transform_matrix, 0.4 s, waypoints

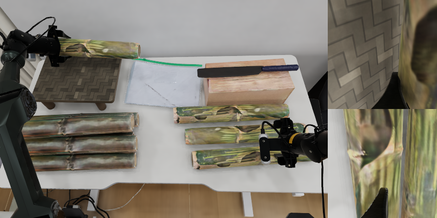R 274 -313 128, 39 2 -92, 92 7 39, 82. L 626 437 203, 64 -23 -74, 75 -6 66, 62. Camera 0 1 855, 47 7 -88, 3 -100 -6
right matrix: -0.069 0.918 0.391 0.274 0.998 0.066 0.021 -0.313 -0.007 0.392 -0.920 0.128; gripper: 0.082
left matrix: 0.196 0.746 0.637 0.626 0.972 -0.061 -0.227 0.437 -0.131 0.663 -0.737 0.203; gripper: 0.062

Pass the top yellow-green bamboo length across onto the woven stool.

right matrix: -0.120 0.929 0.349 0.229 0.988 0.076 0.136 -0.310 0.099 0.361 -0.927 0.096
left matrix: 0.145 0.740 0.657 0.627 0.978 -0.008 -0.206 0.477 -0.147 0.673 -0.725 0.159; gripper: 0.045
